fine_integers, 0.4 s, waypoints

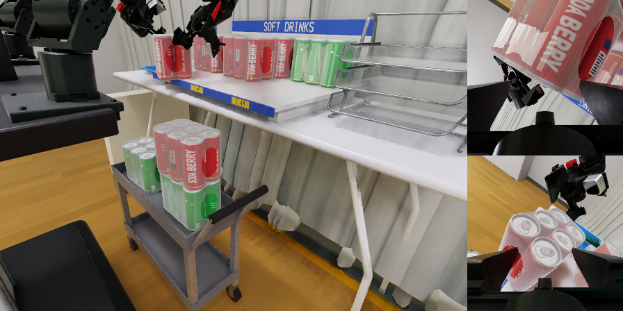R 407 107 184, -12 92 -38, 83 30 47, 86. L 406 260 183, 16 -93 -34, 83 31 -46, 86. Camera -86 -667 205, 61 65 -45, 73 -68 2
40665,10705,18417,-9612,-19729,-12321,8560,40619,25978,18330,9209,19308,-12288,8560

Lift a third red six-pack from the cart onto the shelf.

41291,12400,20320,-8237,-21057,-13240,8560,39685,25034,18120,8940,19823,-12865,8560
